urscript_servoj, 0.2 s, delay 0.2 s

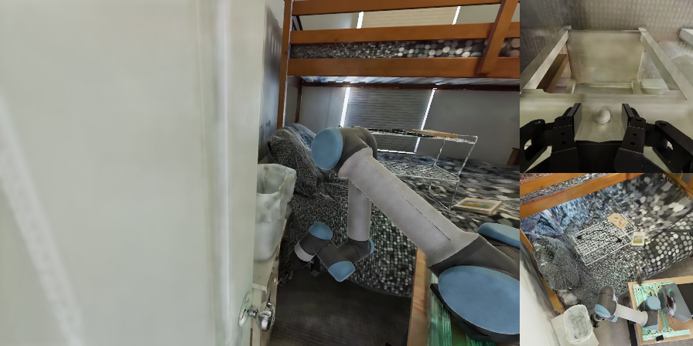R joints -142 -26 125 -209 -73 141, 259 469 -207, 8 43 -90, -99 17 0, 46. Camera -422 518 500, 94 9 -34, 10 -99 3
servoj([-2.4713, -0.4492, 2.1850, -3.6550, -1.2741, 2.4654])
rq_move(117)

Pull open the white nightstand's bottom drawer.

servoj([-2.4348, -0.3939, 2.0966, -3.6326, -1.2858, 2.4997])
rq_move(177)
